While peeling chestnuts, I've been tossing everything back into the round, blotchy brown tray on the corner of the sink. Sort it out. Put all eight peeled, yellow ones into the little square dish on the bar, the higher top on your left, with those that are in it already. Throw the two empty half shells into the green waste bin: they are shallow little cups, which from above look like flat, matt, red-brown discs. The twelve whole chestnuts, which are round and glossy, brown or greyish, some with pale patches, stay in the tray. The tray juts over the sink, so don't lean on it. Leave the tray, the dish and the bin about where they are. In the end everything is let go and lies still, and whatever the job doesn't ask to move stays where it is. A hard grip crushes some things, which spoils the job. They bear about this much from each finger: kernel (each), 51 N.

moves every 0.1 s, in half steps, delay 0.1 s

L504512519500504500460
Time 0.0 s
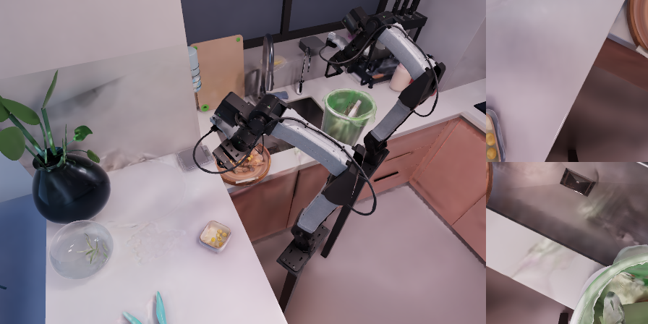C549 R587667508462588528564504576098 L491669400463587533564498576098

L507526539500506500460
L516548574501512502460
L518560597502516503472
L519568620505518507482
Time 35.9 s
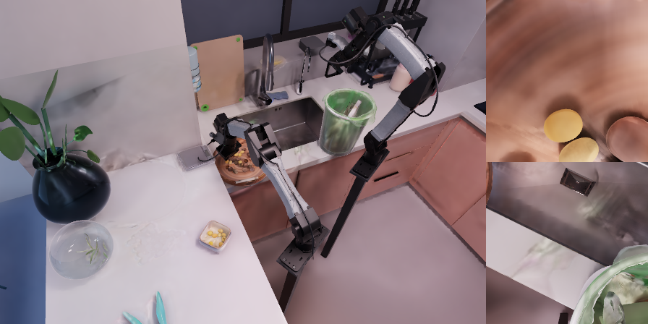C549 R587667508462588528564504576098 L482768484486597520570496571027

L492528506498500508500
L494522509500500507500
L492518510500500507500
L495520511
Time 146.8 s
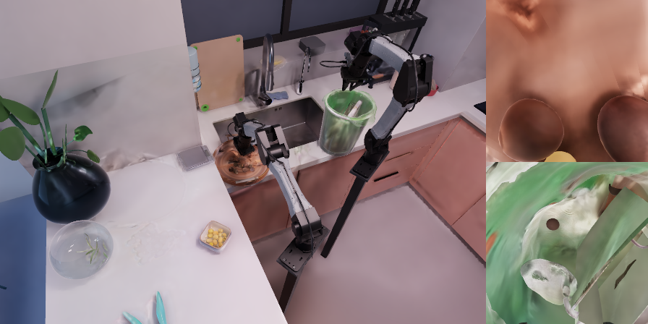C549 R611698520491598518600509502029 L498776498492595531551531419012

L489404488506490501506
L488402482508486502500
L487408477510480500500
L487418470512474499500
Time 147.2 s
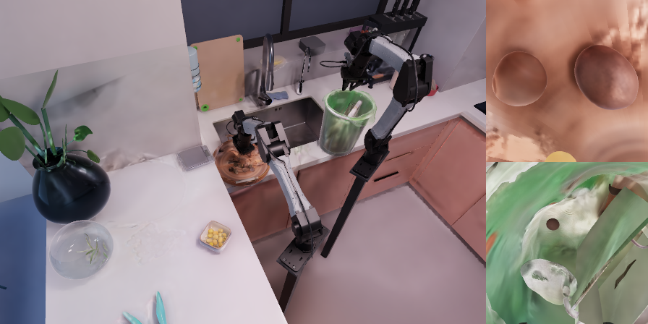C549 R611698520491598518600509502029 L498770494492596528553527420012

L485422464513470501500
L482416452514462500500
L477404445517454500500
L473388424519442499500
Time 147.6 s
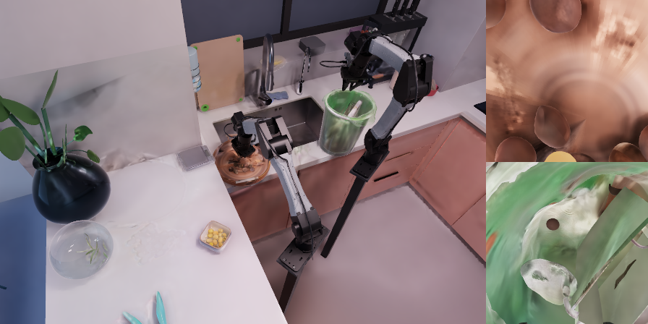C549 R611698520491598518600509502029 L497765483491596525564525427012

L469376408520432501500
L466372390519426499500
L466374383519422499500
L468386374518420498500
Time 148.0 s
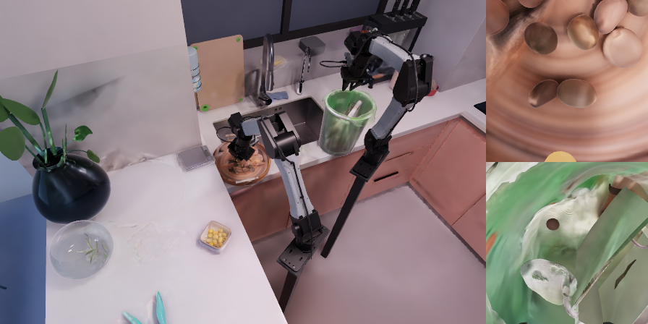C549 R611698520491598518600509502029 L494751465485596523584525451012

L473400364517418496500
L475414353513418494500
L479424345512418492500
L481436341509420492500
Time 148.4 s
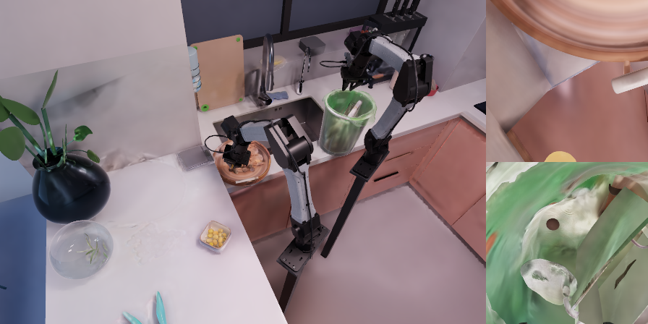C549 R611698520491598518600509502029 L488738443478595521596525489012

L485444339509422492500
L488456336509422492500
L491464334508422490500
L492472336506424491500
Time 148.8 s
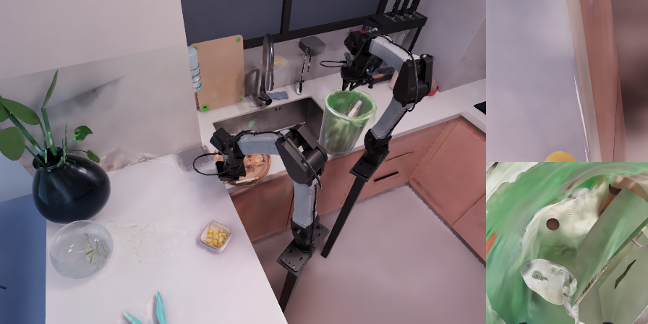C549 R611698520491598518600509502029 L483730417475596514593520529012

L492478339506426491500
L499486356509434492500
L502492371509442492500
L506494399507452493500
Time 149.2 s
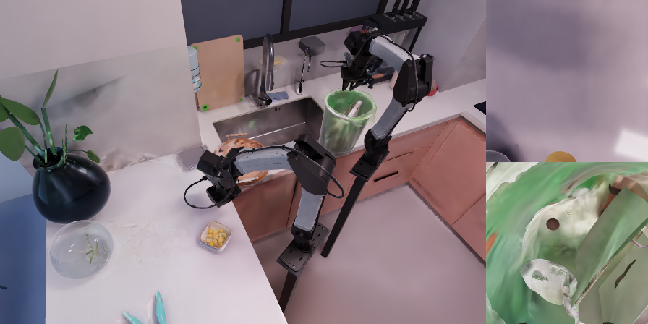C549 R611698520491598518600509502029 L479728390475597505575516564012

L505496419507460495500
L507496439506472498500
L508496448506480498500
L509494460506488501500
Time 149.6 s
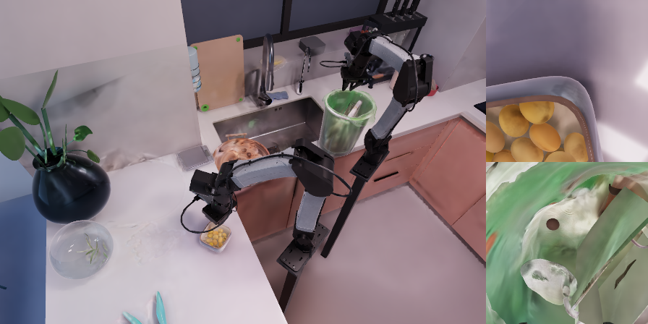C549 R611698520491598518600509502029 L477728376477597501560513579012

L507494468506496501500
L509494477
L506494481
L508494487
